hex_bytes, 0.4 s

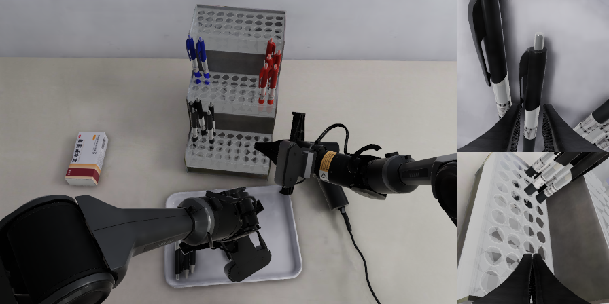R 59 643 408, -78 38 49, 14 -66 74, 0. L -31 697 244, -15 97 21, -86 -2 -51, 18. Camera 718, -1 85 52, 100 2 0

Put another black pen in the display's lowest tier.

7FD8007FC800800800FFF800800800800800800D44
